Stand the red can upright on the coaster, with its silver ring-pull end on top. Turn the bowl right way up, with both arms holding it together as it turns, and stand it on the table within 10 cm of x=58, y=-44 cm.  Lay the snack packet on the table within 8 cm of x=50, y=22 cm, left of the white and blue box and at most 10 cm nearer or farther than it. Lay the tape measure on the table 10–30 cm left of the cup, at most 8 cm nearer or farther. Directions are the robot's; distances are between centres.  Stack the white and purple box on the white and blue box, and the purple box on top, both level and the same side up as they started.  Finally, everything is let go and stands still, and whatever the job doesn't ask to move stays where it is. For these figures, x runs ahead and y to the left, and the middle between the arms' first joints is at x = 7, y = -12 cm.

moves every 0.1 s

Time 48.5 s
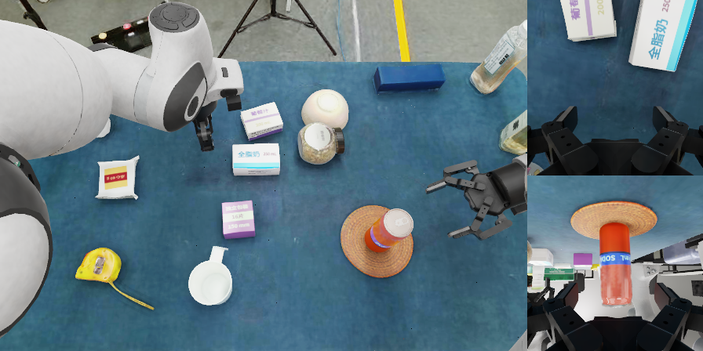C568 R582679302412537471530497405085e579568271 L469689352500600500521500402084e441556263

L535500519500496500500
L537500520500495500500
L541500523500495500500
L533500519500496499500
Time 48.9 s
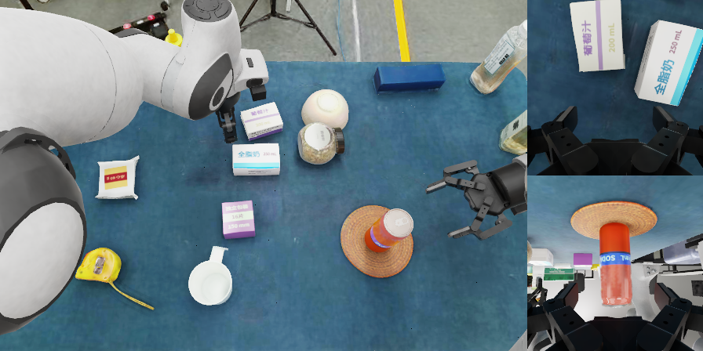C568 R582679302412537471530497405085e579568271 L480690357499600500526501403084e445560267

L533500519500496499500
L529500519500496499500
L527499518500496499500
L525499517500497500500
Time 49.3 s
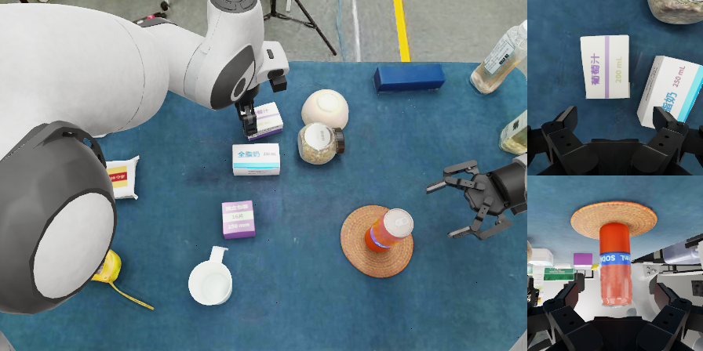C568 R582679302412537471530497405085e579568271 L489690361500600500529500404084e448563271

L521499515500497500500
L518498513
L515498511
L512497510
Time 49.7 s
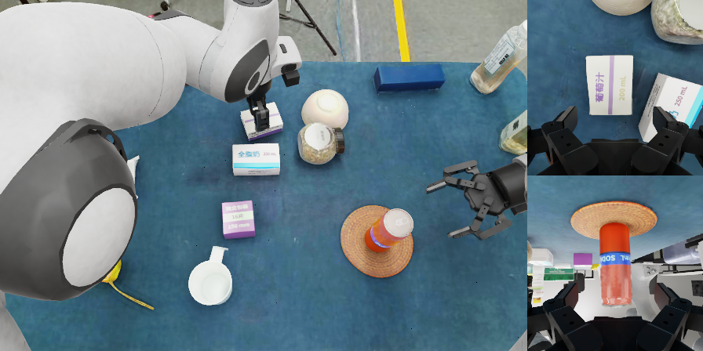C568 R582679302412537471530497405085e579568271 L494690364499600500531500405084e450566273

L511497509500498499500
L510497508
L510497508
L510497507
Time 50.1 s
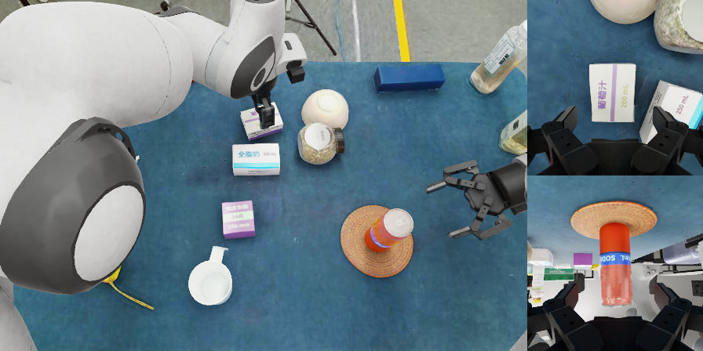C568 R582679302412537471530497405085e579568271 L496691366499600500532500405084e451567274

L508497506
L506497504
L504497503
L502496503
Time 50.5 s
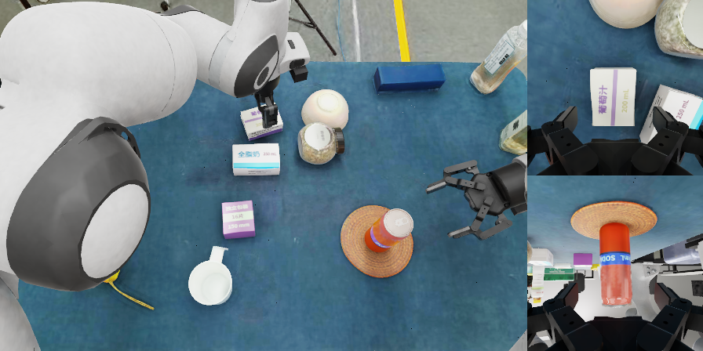C568 R582679302412537471530497405085e579568271 L498691366499600500532500405084e452568275

L502496503
L502496503
L502496502
L502498501
L502499500
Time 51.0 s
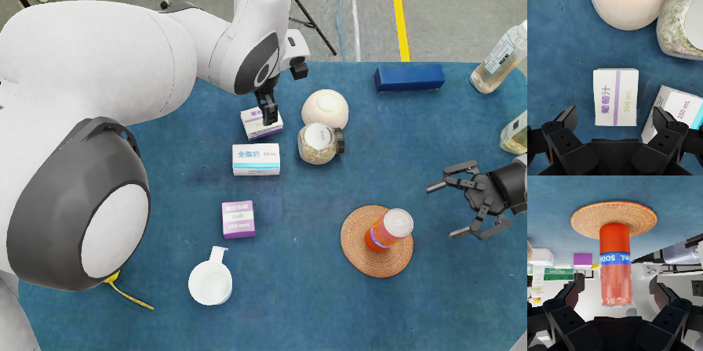C568 R582679302412537471530497405085e579568271 L498690367500600500533500405084e452568275

hold
L501500499
L501500499
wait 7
L500509499
L500517499
L501526500
L501530501
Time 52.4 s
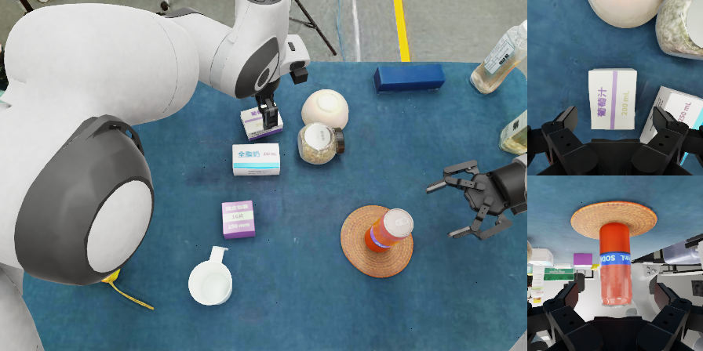C568 R582679302412537471530497405085e579568271 L498694366500600499532499405084e452570276

L501529503
L500525504
L499517506
L499512507
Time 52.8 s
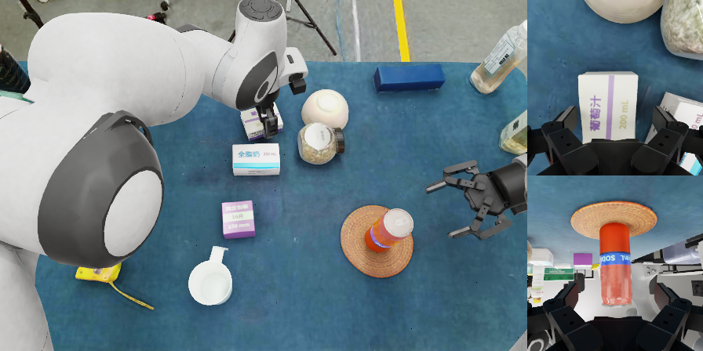C568 R582679302412537471530497405085e579568271 L498702365501600498533498406084e453573279

L499509507
L499508506
L499509506503500501500
L499510506503500501500
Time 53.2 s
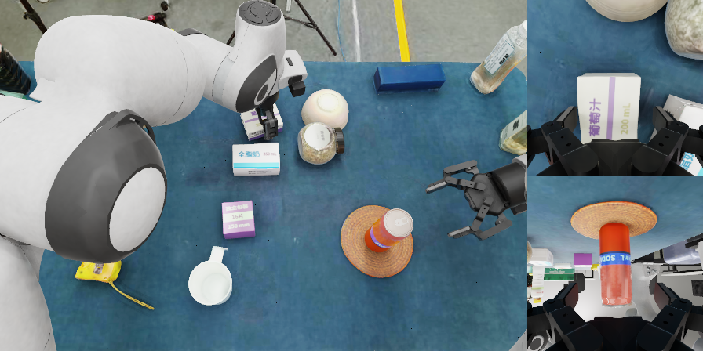C568 R582679302412537471530497405085e579568271 L498704366501600498533497406084e453575280

L499510506503500501500
L499507506503500501500
L499504506503500502500
L499502506503500502500
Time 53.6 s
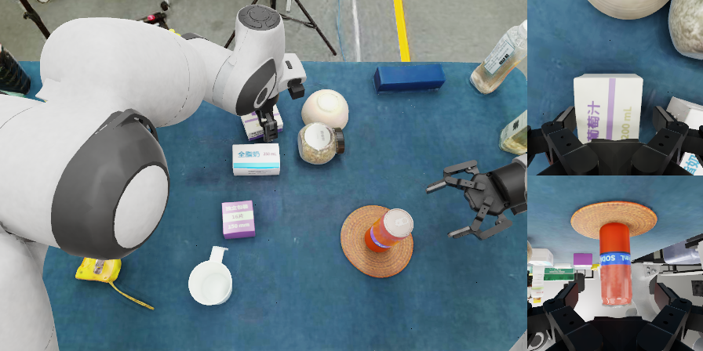C568 R582679302412537471530497405085e579568271 L498706366501600498533497406084e453576281

L499500506503500502500
L499500506503500502460
L498500506503500501460
L498500505502501501460
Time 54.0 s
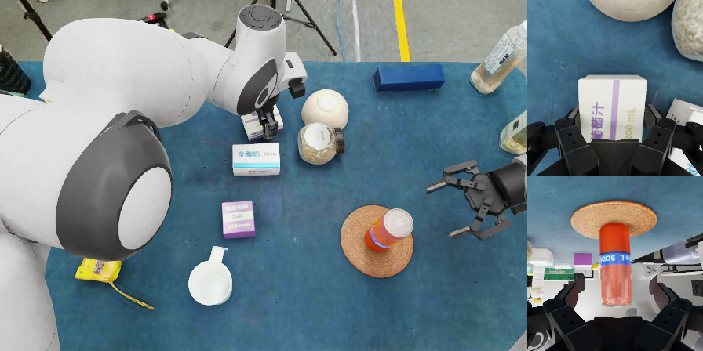C568 R582679302412537471530497405085e579568271 L498706367501600499534499406061e454576281

L498500503502501501460
L498502501501501501460
L498502501501501501460
L498502501501500501460
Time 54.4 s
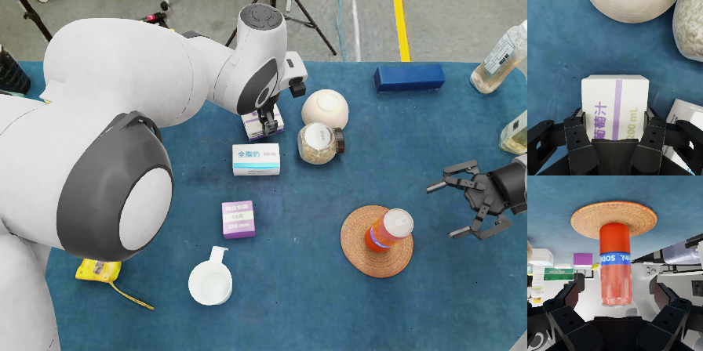C568 R582679302412537471530497405085e579568271 L499705367501600500533500406054e454576281

L498502500
L498502500
L498502500
L498502500
L498502500
L498502500
L498502500
L498502500
L498492500
L498481500
L498460498500500500490
L498439496500501500490
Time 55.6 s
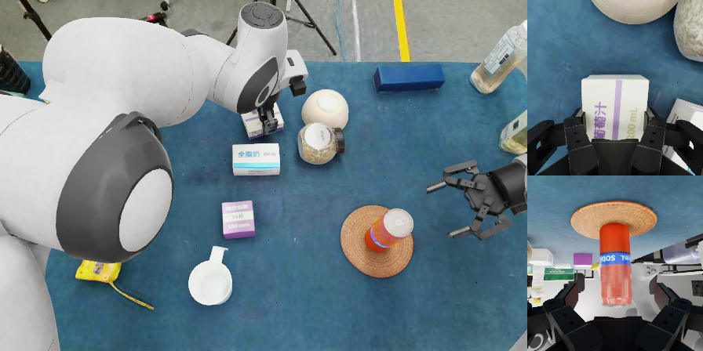C568 R582679302412537471530497405085e579568271 L498703368500600501533501406054e454574280

L496429477499507500490
L495428457499513500490
L493450441498517499490
L490474432497518499490
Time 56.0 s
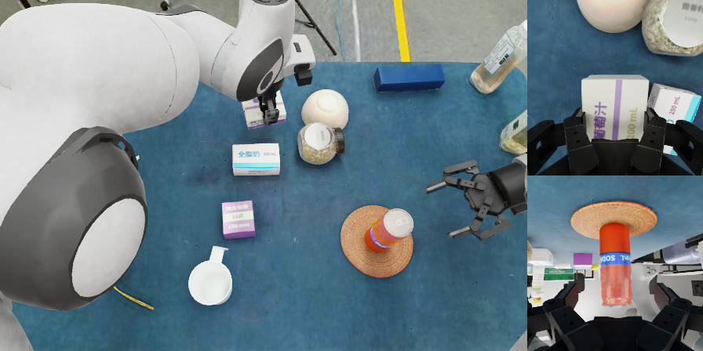C568 R582679302412537471530497405085e579568271 L499687362499600502523503403054e452565271

L487493433497517499490
L488500446498514498490
L489505457498511498490
L491504467499509498490
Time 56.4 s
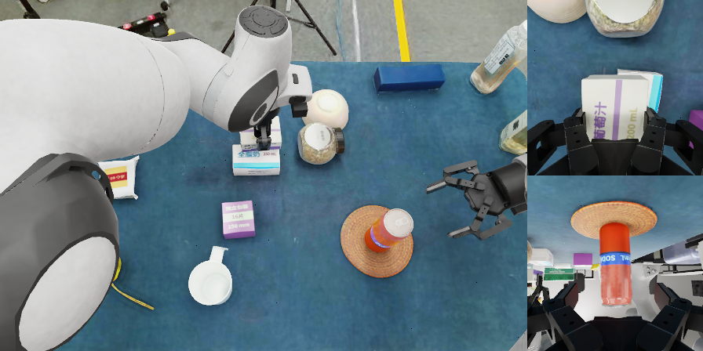C568 R582679302412537471530497405085e579568271 L497690349498600500511501401054e451559265

L493503473499508498490
L494501477500507498490
L494498480500506498490
L494495483500505499490
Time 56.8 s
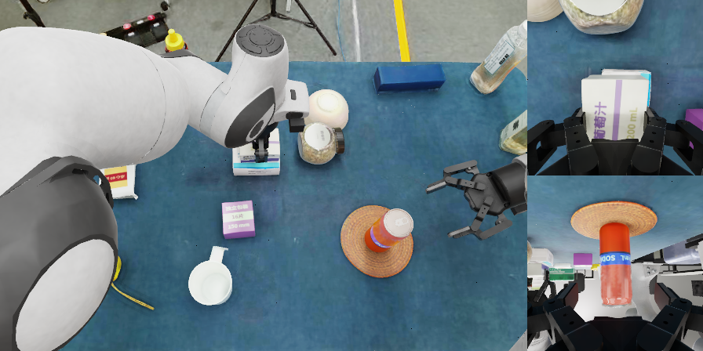C568 R582679302412537471530497405085e579568271 L497693345499600500507500400054e451559265

L494495486500504499490
L494495489500504499490
L494497491500504499490
L494499491500503499490
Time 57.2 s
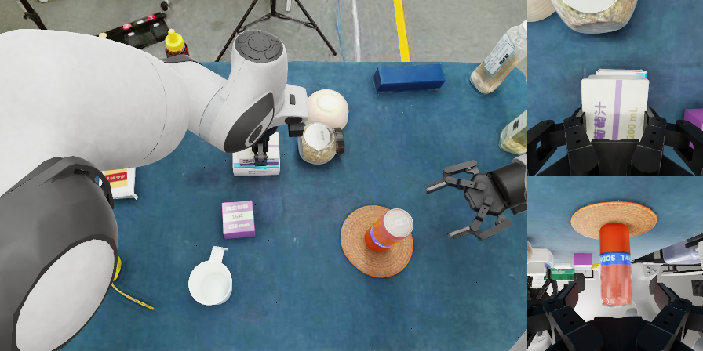C568 R582679302412537471530497405085e579568271 L497695344499600500505500400054e451559265

L494498492
L494498492
L494498492
L494497492
